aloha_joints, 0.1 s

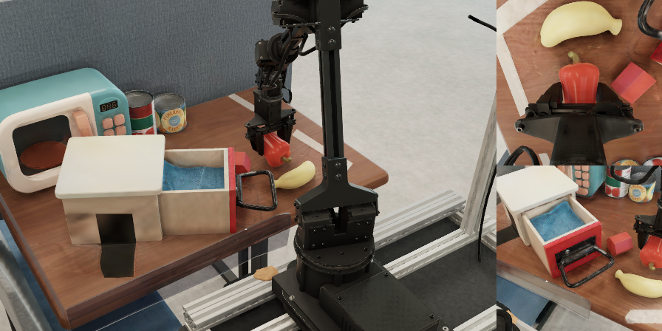R joints -19 22 18 3 49 -21, 311 -108 41, -1 -1 -100, 0 100 -1, 43. Camera -443 399 635, 70 -42 -58, -52 -85 0
[-0.337, 0.382, 0.320, 0.054, 0.862, -0.370, 0.82]

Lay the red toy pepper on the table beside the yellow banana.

[-0.337, 0.398, 0.333, 0.057, 0.837, -0.368, 0.00]
